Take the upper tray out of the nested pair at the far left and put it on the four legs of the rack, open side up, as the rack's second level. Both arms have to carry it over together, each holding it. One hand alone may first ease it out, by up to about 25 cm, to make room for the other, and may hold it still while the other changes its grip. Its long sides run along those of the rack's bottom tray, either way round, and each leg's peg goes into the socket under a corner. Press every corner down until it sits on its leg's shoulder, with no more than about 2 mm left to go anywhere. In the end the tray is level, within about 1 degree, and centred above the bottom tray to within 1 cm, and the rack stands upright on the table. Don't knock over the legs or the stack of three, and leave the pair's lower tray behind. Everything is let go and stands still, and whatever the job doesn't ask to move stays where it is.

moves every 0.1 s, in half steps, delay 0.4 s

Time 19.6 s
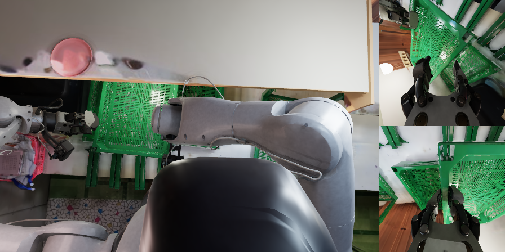C580 R481718281489599502401489505015e548602263 L420704282577564500440572465052e377612224

L491510513512514497500
L491508517518520495500
L491510513512516497500
L497514510510514497500
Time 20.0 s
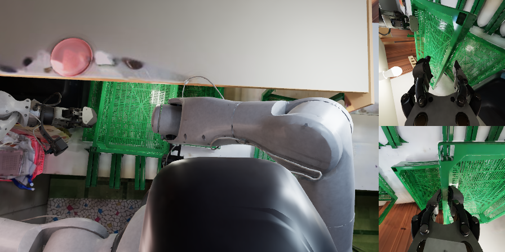C580 R481718281489599502401489505015e548602263 L417705286579561498439577482052e376617228

L501514510512514495500
L501514508510512497500
L504514504504506500500
L510510501
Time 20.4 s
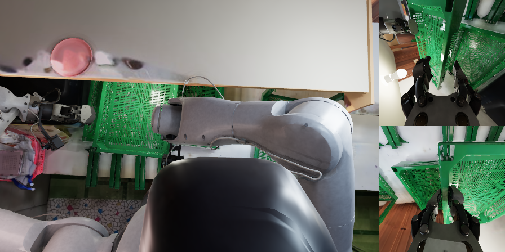C580 R481718281489599502401489505015e548602263 L416707290580559494441581498052e378618235

L512508499502502500500
L512508497
L510508497
L510506497e496512496
